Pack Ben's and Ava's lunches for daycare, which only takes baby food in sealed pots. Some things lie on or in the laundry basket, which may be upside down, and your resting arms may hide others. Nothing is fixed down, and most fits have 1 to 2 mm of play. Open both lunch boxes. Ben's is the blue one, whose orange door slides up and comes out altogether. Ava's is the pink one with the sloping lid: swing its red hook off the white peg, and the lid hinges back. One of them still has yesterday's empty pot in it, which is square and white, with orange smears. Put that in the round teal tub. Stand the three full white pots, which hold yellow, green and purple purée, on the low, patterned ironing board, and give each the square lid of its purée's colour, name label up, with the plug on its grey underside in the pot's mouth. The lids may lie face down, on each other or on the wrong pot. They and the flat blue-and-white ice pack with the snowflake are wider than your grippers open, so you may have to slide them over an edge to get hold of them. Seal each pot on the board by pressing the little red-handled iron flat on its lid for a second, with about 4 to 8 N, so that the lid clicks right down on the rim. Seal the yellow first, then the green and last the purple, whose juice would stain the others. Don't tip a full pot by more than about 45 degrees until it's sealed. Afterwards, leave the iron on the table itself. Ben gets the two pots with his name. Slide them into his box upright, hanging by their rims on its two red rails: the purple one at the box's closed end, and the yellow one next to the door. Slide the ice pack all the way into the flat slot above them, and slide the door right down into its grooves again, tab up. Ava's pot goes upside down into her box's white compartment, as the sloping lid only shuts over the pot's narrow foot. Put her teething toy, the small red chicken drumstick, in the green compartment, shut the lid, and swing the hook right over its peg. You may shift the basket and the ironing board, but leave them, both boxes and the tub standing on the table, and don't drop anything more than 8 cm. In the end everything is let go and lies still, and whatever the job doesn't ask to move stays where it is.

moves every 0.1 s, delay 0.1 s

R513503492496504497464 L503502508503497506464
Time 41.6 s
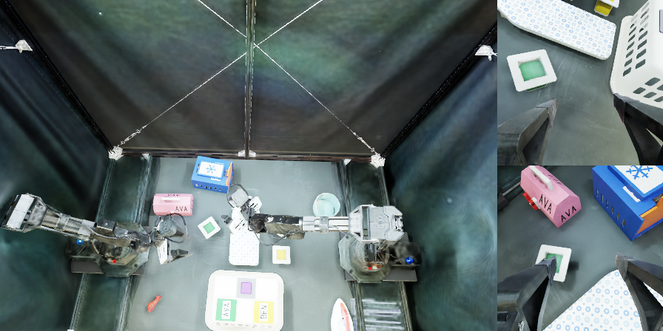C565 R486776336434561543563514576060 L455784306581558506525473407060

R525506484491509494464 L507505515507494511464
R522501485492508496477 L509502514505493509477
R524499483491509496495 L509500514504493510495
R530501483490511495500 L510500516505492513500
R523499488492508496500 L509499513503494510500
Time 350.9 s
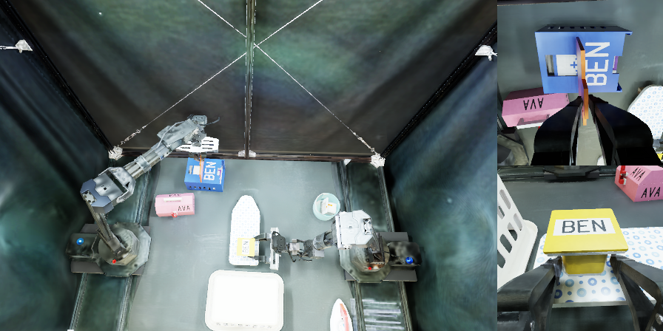C565 R506803305402521505505501600044 L460768383502600503600498497004

R498497498501500501485 L497505501
R498497498501499501485 L496505501
R498497498500499501485 L497504501
R497496498 L496505501
R498497499 L497505501
R498497499 L497504501
R498497499 L497504501
R498498499 L497504501
R498497499 L497505501
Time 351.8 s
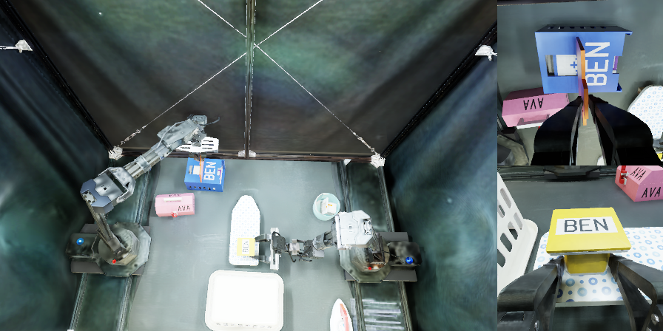C565 R506802305402521504505501600044 L460768383502600503600498497004

R498498501 L497505501
R498497500 L496505501
R499497500 L496504501
R500498500 L497504501
R500498500 L497504501
R500498501 L497504501
R499498500 L497505501
L496505501
L497505501
L496505501
R499488504500501501490 L496505501
R499476509500501503490 L496505501
R502477522 L497505500
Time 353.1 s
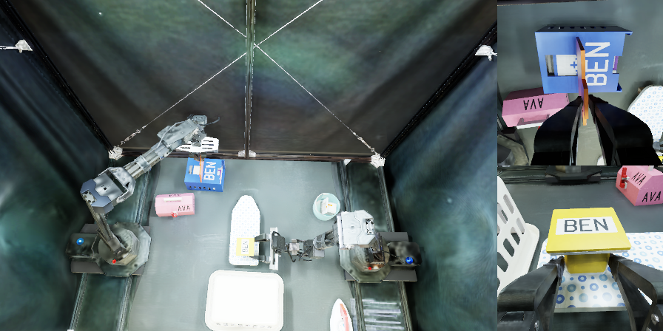C565 R505798305402518504504500600044 L460768383502600503600498497004

R506485535 L497504501
R507495530 L497504501
R504505530500501497490 L496505501
R500511530500499496490 L497505501
R497512535499500496490 L497504501
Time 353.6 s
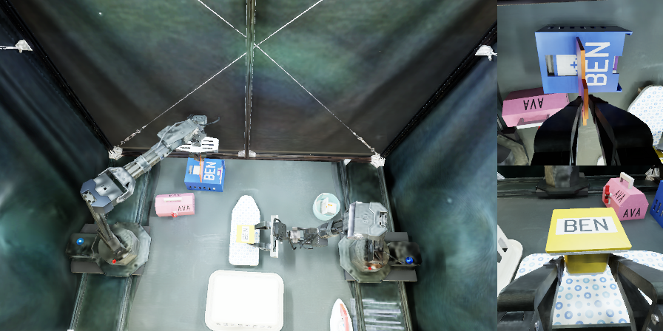C565 R505793317401517503503500600044 L460768383502600503600498497004

R495511541499501497490 L496505501
R494510540 L497504501
R494508541 L497504501
R495509542 L497505501
R494508543 L497505501
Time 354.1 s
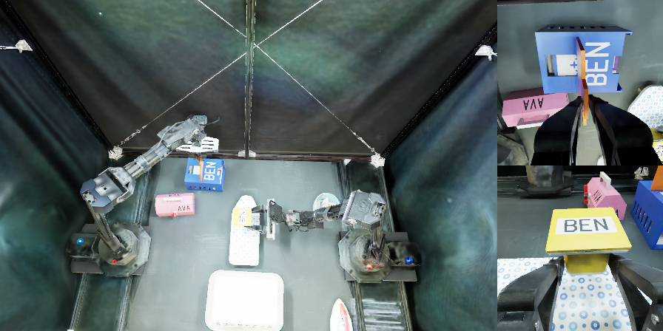C565 R503793333402518504504500600044 L460768383502600503600498497004

R494508542 L497504501
R494508542 L496505501
R494507543 L496505501
R494508542 L497504501
R495508544500502498490 L497505501
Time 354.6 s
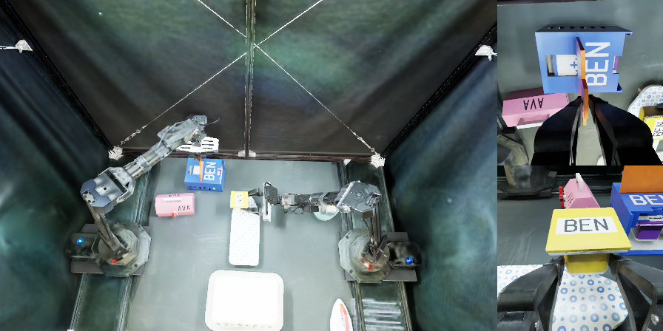C565 R499794352402518504504500600044 L460768383502600503600498497004

R494507544 L497504501
R494507543 L496505501
R494509545 L497505501
R495511543 L497505501
R495511540 L497504501
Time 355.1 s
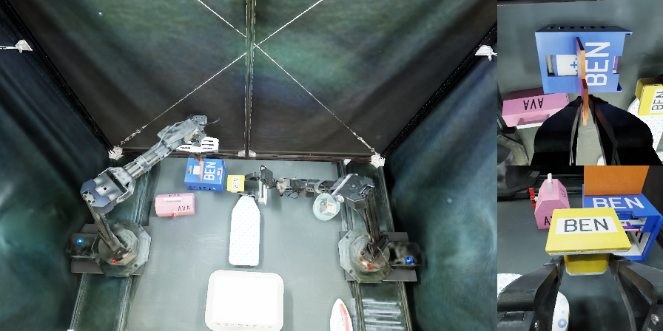C565 R496795369402519504504500600044 L460768383502600503600498497004

R498510530 L497505501
R499514521 L497505501
R499518514 L497504501
R500520511 L496505501
R501517510 L496505501
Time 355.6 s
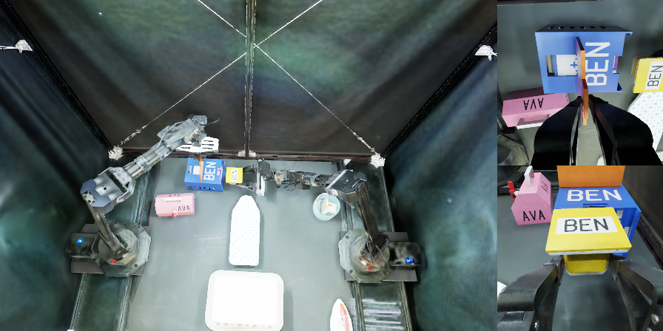C565 R494800377402520504504500600044 L460768383502600503600498497004

R502514510 L497504501
R502512510 L497504501
R501511509 L496505501
R501511509 L497504501
R501511509 L497504501
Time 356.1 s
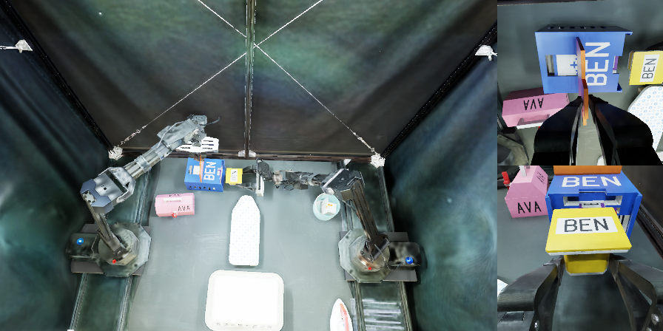C565 R494804378402520504504500600044 L460768383502600503600498497004

R502509508 L497504501
R502506508 L497505501
R502503507 L496505501
R502503506 L497505501
R503503506 L497504501
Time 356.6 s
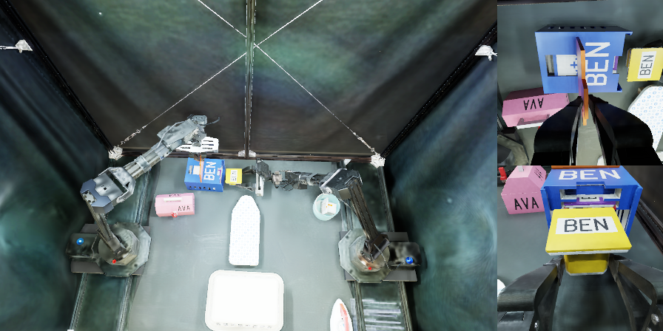C565 R494806379402520504504500600044 L460768383502600503600498497004

R503504506 L497504501
R502502506 L496505501
R501501503 L497504501
L497505501
L497505501
L497505501
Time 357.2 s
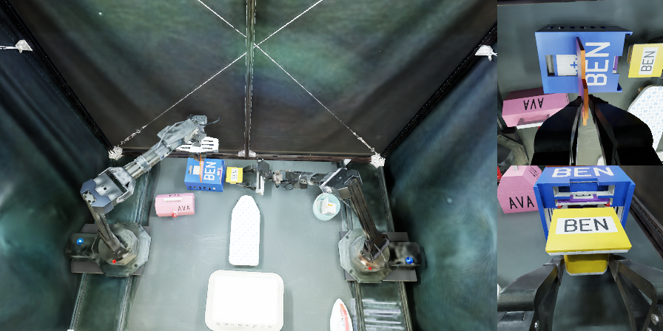C565 R494807380402520505506500600044 L460768383502600503600498497004

L496505501
L497505501
L497504501
R496500500 L497505501
R492501501 L497504501
R490501501 L497504501
R493501499 L496505501
R492501496 L496505501
R491501497499500500490 L497504501
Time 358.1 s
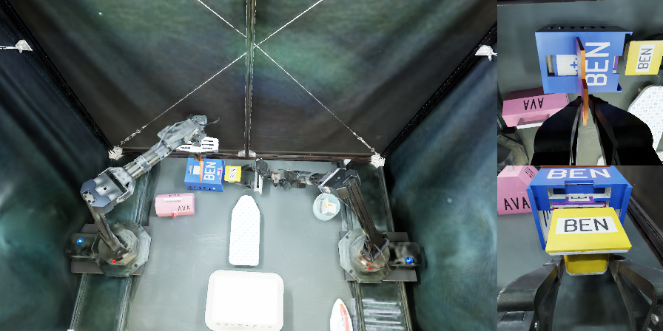C565 R492807382402519506506499600044 L460768383502600503600498497004

R490501498 L497504501
R490501498 L496505501
R493501496 L497504501
R496501496 L497504501
R497500497 L497505501
